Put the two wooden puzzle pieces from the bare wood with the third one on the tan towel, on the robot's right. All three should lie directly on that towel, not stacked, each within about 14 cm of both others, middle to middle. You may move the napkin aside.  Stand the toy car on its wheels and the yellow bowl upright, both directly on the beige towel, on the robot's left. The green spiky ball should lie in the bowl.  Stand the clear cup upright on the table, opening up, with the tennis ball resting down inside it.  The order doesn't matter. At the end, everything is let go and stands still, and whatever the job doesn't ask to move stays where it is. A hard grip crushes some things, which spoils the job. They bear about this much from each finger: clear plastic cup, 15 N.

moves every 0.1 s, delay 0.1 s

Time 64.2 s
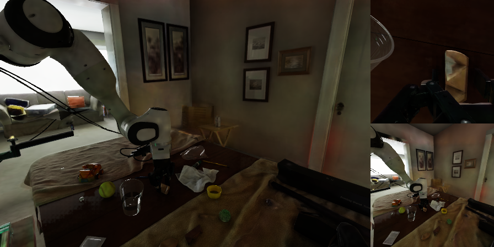C516 R475623420500600499559500581052e407478366

R499498499
R498498499
R498498499
R498498499
R498498499
R498498499
R498498499500500500460
R498498499500500500460
R498498498500500500460
R498499498500500500462
R498499498500500500471
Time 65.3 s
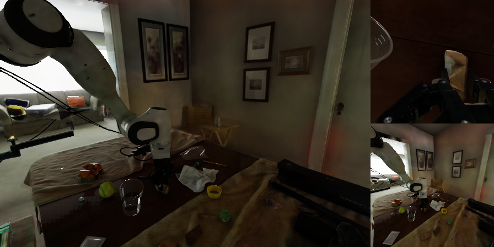C516 R475622420500600500559500581027e407478366

R498500498500500500474
R499500498500500500474
R499500499500500500474
hold
hold
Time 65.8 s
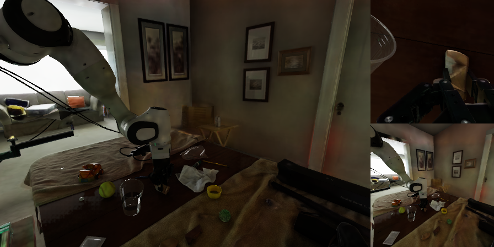C516 R474622419500600500559501580025e407477365

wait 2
R501483500
R501465500
R504455492500496499490
R505452481499493500490
R508464466497486501490
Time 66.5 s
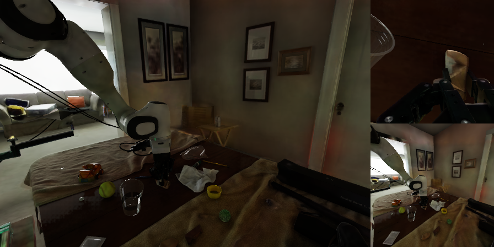C516 R476615421501600502558497581025e406474362

R510478455497480502490
R513490448496477502490
R516497445497475501490
R513499459497482501490
R514499462498481500490
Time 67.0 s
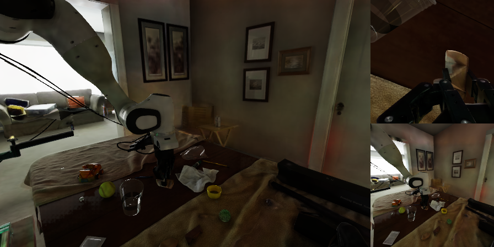C516 R480608406500600501537499593025e408466353

R515499463499479500490
R512499472499483499490
R514499467499482499490
R516499463500480499490
R513499471500484499490
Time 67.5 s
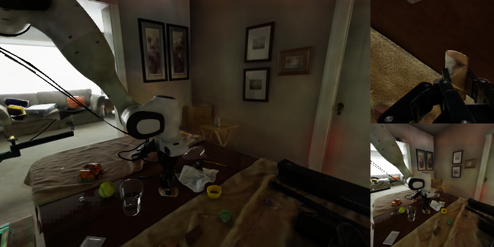C516 R485609394500600500516500599025e412464348

R515499466500482499490
R517498463499480499490
R513498471499483499490
R514501470499482500490
R514504471499481500490
